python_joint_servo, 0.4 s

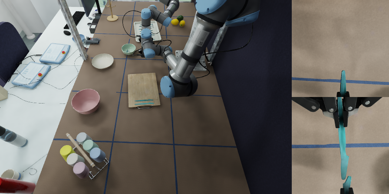R joints 29 -50 96 -95 109 -21, 414 -82 93, 0 0 -100, 100 -1 0, 9. L joints -30 -125 -92 -119 -115 -170, 408 38 89, 2 -37 -93, 100 5 0, 9. Camera 375 1115 994, 2 -57 -82, -100 -3 0
right.servo_j([0.510, -0.865, 1.671, -1.657, 1.907, -0.362])
right.gripper.move(0.009)
left.servo_j([-0.528, -2.181, -1.601, -2.073, -2.014, -2.972])
left.gripper.move(0.009)

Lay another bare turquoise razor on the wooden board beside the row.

right.servo_j([0.604, -0.820, 1.550, -1.606, 1.968, -0.439])
right.gripper.move(0.000)
left.servo_j([-0.636, -2.057, -1.630, -2.091, -2.216, -2.608])
left.gripper.move(0.000)
